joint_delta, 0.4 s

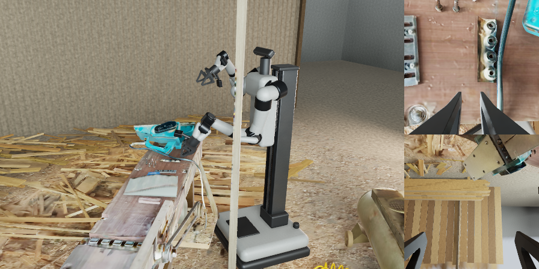R joints 40 70 119 -142 15 -69 -81, 282 -252 372, 80 0 -60, -1 100 -2, 89. L joints 12 -14 -16 -125 -87 71 -88, 499 86 64, 48 -38 -79, -47 -88 13, 20. Camera 982 1775 818, -31 -89 -34, -94 33 0

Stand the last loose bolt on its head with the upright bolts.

done
